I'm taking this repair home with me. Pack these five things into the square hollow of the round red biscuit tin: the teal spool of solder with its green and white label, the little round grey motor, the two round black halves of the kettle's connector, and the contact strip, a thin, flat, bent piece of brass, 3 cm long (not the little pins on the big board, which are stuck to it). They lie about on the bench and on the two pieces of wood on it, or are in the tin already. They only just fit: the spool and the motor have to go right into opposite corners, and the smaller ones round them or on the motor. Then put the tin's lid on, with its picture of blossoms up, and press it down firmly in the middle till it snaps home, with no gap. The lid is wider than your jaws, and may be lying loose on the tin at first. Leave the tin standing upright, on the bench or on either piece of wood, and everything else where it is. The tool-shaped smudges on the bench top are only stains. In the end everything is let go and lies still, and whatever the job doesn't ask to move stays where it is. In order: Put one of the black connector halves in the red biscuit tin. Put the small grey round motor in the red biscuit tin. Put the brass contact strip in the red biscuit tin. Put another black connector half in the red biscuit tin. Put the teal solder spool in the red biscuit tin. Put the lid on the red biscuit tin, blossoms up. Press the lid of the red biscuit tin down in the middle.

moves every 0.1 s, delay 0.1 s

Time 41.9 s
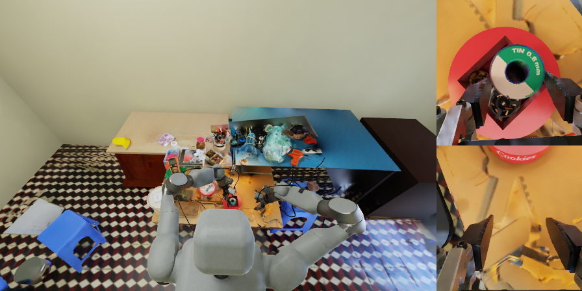C546 R568797389468594514538500593055e630669319 L529808403533591475442499419051e442697369

L509499504501506499490
L505499501e503507499
Le498506499
L503499499
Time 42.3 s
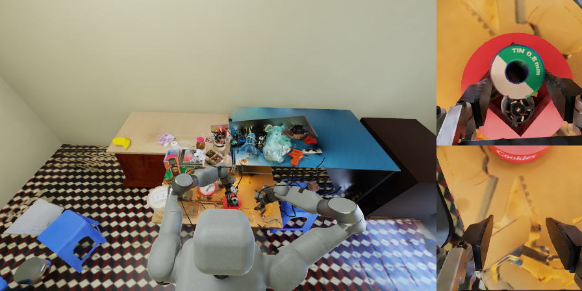C546 R568797389468594513538500593055e630669319 L532808404532591474436500423051e448699369

L502499499
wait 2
L501502499
L501505500499499499490
L500507500
L501506500
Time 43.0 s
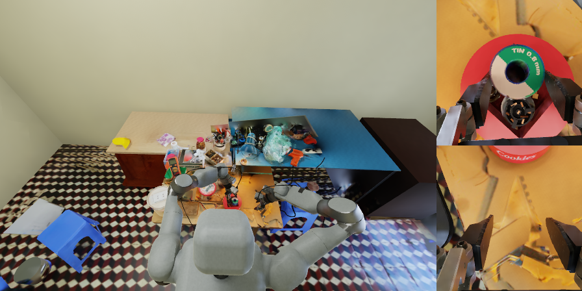C546 R568797389468594514538500592055e630669319 L532809404532591473437500423051e448701369

L502506499e498513498
L502506500e498514498
L504505498
L503505499
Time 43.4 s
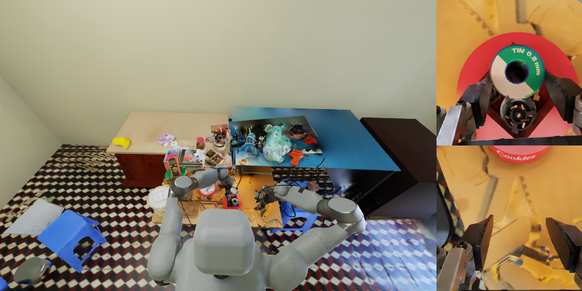C546 R568797389468594514538500592055e630669319 L532811404533590473436500423051e448705369

L503506498
L503506499
L502507499
L502507499e500512498
